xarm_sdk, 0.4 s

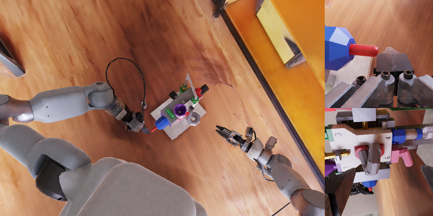R 385 -136 209, 10 98 -17, -2 -17 -99, 75. L 227 122 219, -7 -72 -69, -96 24 -15, 0. Camera 122 3 1427, 19 10 -98, 46 -89 0
right.set_servo_cartesian([385.4, -135.5, 209.5, -99.9, 0.1, -6.0])
right.set_gripper_position(625)
left.set_servo_cartesian([226.7, 122.5, 218.8, -167.9, -44.8, -112.8])
left.set_gripper_position(0)

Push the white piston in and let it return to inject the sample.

right.set_servo_cartesian([385.4, -135.5, 209.5, -99.9, 0.0, -5.9])
right.set_gripper_position(630)
left.set_servo_cartesian([217.2, 163.8, 254.7, -168.1, -44.9, -112.8])
